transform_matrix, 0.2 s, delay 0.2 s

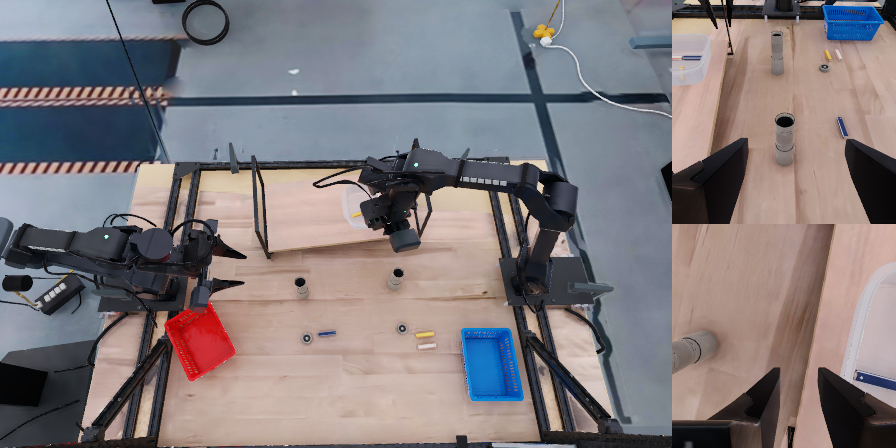R 110 -99 133, -8 19 -98, 96 28 -2, 19. L -15 226 204, 1 -89 -46, -100 0 -1, 53. Camera -305 19 1005, 44 0 -90, -2 -100 -1
right matrix: -0.266 0.961 -0.077 0.110 0.942 0.276 0.190 -0.099 0.203 -0.022 -0.979 0.133; gripper: 0.019
left matrix: -0.002 -1.000 0.006 -0.015 -0.457 -0.005 -0.889 0.226 0.889 -0.005 -0.457 0.204; gripper: 0.053

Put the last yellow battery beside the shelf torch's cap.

right matrix: -0.322 0.944 -0.072 0.195 0.909 0.330 0.254 -0.065 0.264 0.016 -0.964 0.120
left matrix: -0.002 -1.000 0.007 -0.015 -0.456 -0.005 -0.890 0.226 0.890 -0.005 -0.456 0.204; gripper: 0.054
